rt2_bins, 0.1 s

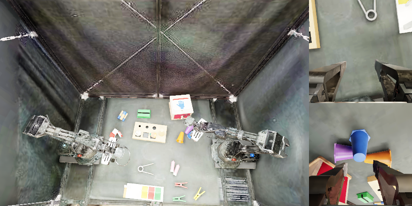R 123 -239 95, 16 29 -94, -87 49 1, 46. L -49 240 150, -6 -33 -94, -98 21 -1, 53. Camera -231 -4 1239, 44 2 -90, 3 -100 -1

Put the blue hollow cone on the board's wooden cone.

0 128 128 128 128 128 128 36 128 128 128 128 128 128 0
